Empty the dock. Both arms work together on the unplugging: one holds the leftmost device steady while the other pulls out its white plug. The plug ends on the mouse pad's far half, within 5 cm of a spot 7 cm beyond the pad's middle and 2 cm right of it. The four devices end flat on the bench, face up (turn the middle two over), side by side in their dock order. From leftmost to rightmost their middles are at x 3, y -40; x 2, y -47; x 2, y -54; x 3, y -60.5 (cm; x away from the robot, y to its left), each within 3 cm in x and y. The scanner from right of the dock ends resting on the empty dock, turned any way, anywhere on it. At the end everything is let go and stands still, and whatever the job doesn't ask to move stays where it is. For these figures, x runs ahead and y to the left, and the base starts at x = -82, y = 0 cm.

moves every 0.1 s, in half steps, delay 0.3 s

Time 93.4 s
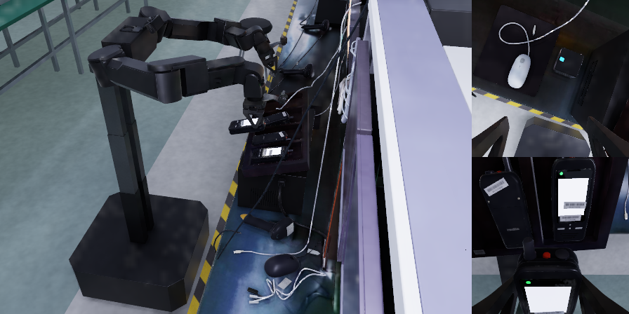C537 R515697558508600498480500402054e445631526 L539709685545589500515493401071e480677743

B501480500
B501480500
B501479500
B501479500
B501479500
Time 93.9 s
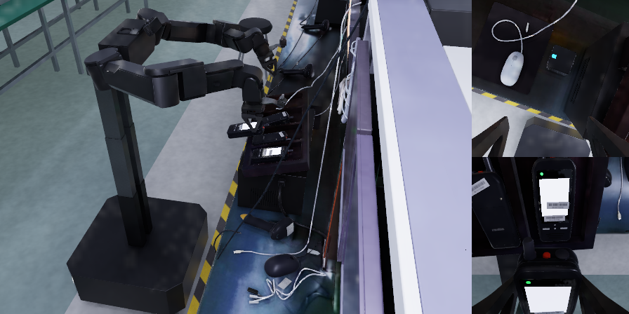C537 R514697551508600498480500402054e444631519 L538709678545589500515493401071e478677736

B501480500
B501480500
B501480500
B501480500
B501480500
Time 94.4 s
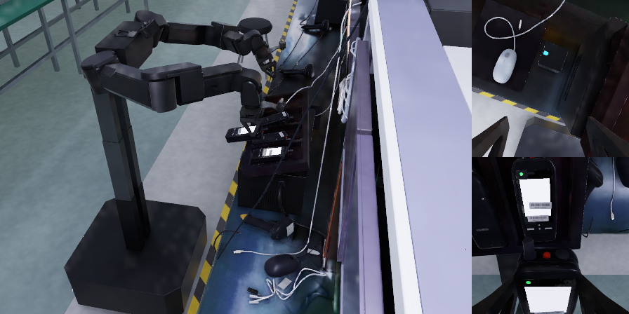C537 R513697546508600498480500402054e443631513 L537709673545589500515493401071e477677731

B501480500
B501480500
B501480500
B501480500
B501480500
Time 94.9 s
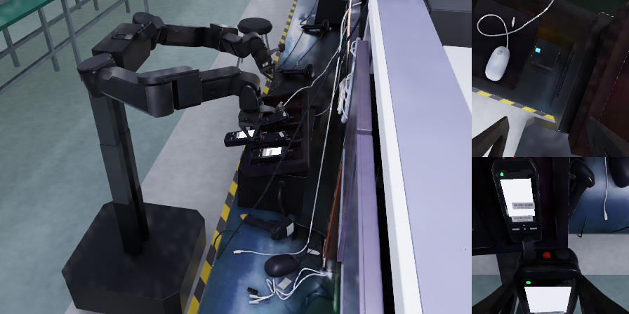C537 R511697540508600498480500402054e442631507 L536709667545589500515493401071e476677725

B500480500
B500480500
B500480500
B500480500
B500480500
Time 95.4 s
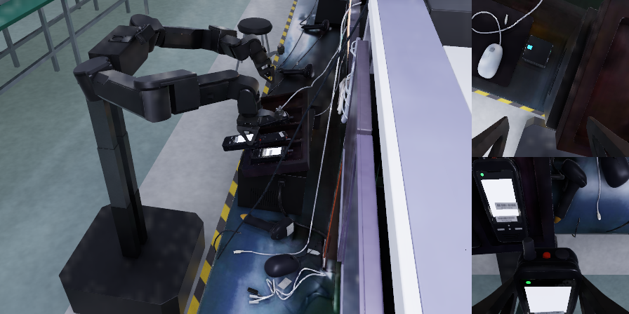C537 R510697533508600498480500402054e440631501 L534709660545589500515493401071e475677718

B500480500
B500480500
B500480500
B500480500
B500480500
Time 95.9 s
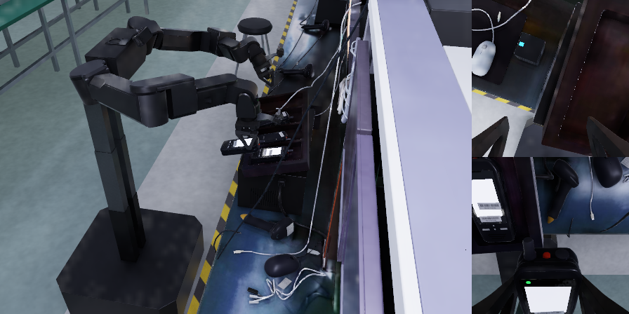C537 R509697528508600498480500402054e439631495 L533709655545589500515493401071e474677713

B500479500
B500479500
B500479500
B500480500
B500480500
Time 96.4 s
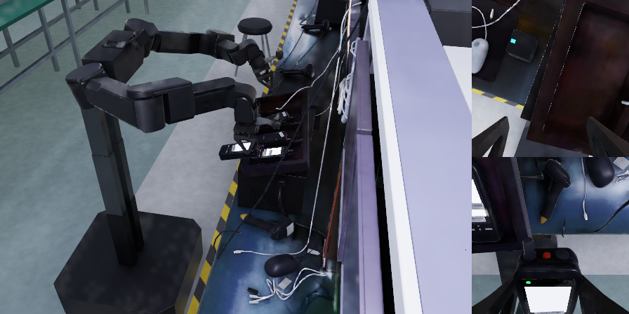C537 R508697521508600498480500402054e438631489 L532709649545589500515493401071e473677707

B500480500
B500480500
B500480500
B500480500
B500480500
